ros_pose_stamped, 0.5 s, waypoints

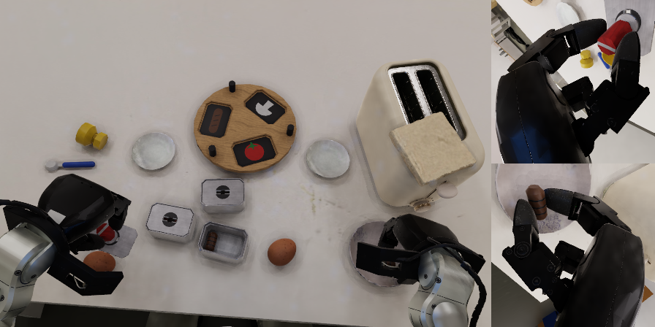R 201 -232 40, -27 19 -94, 96 -1 -28, 16, tips 6 74 129, 4 98 125, -40 44 61. L 206 216 113, -5 2 -100, -84 54 5, 18, tips -2 -74 129, -2 -98 132, -41 -42 56. Camera 50 -8 677, 45 3 -89, 6 -100 0
right_pose: {position: {x: 0.2005, y: -0.2321, z: 0.0405}, orientation: {x: -0.709, y: -0.685, z: 0.034, w: 0.164}}
right_gripper: {position: 0.0162}
right_thumb: {thumb_x: 0.0058, thumb_y: 0.0745, thumb_z: 0.1288}
right_index: {index_x: 0.0042, index_y: 0.0981, index_z: 0.1254}
right_middle: {middle_x: -0.0402, middle_y: 0.0445, middle_z: 0.0608}
left_pose: {position: {x: 0.2063, y: 0.2158, z: 0.1132}, orientation: {x: 0.479, y: -0.877, z: -0.022, w: 0.016}}
left_gripper: {position: 0.0180}
left_thumb: {thumb_x: -0.0017, thumb_y: -0.0745, thumb_z: 0.1294}
left_index: {index_x: -0.0021, index_y: -0.0979, index_z: 0.1321}
left_middle: {middle_x: -0.0408, middle_y: -0.0418, middle_z: 0.0558}

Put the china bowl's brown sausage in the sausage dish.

right_pose: {position: {x: 0.2046, y: -0.2333, z: 0.0476}, orientation: {x: -0.710, y: -0.686, z: 0.025, w: 0.154}}
right_gripper: {position: 0.0070}
right_thumb: {thumb_x: 0.0057, thumb_y: 0.0742, thumb_z: 0.1289}
right_index: {index_x: 0.0041, index_y: 0.0984, index_z: 0.1255}
left_pose: {position: {x: 0.2064, y: 0.2159, z: 0.1132}, orientation: {x: 0.479, y: -0.877, z: -0.022, w: 0.016}}
left_gripper: {position: 0.0000}
left_thumb: {thumb_x: -0.0016, thumb_y: -0.0751, thumb_z: 0.1290}
